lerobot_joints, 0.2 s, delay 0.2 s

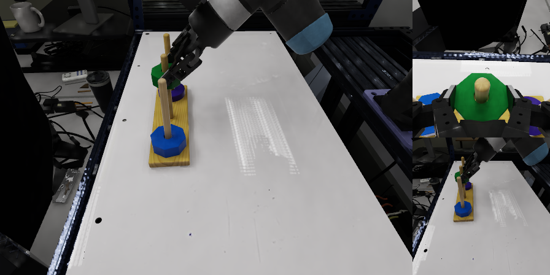R joints -195 -73 124 -186 -79 -12, 636 18 144, 71 1 -71, 2 -100 0, 56. Camera 579 467 411, -4 -69 -72, -100 6 0
{"j1.pos": -195.0, "j2.pos": -72.6, "j3.pos": 124.4, "j4.pos": -185.7, "j5.pos": -78.7, "j6.pos": -11.6, "grip.pos": 65}

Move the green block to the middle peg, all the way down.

{"j1.pos": -195.0, "j2.pos": -67.5, "j3.pos": 125.4, "j4.pos": -191.8, "j5.pos": -78.7, "j6.pos": -11.5, "grip.pos": 18}
